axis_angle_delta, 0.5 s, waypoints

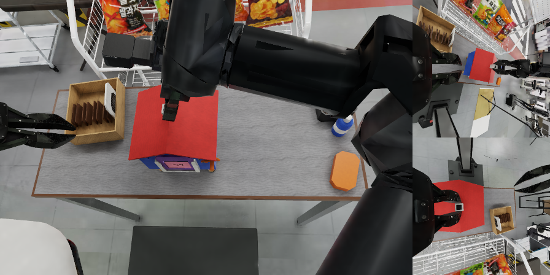R 443 -35 253, 1 35 -94, 100 -5 0, 24. L 386 177 284, 16 -68 -71, -97 -23 0, 18. Camera 135 -192 839, 37 11 -92, 0 -99 -12

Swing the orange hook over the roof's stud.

right position: 0.0 -0.1 0.2; rotation: 0.99 -0.02 -0.14 0.2; gripper: 5.0
left position: 0.0 0.0 0.0; gripper: 1.9
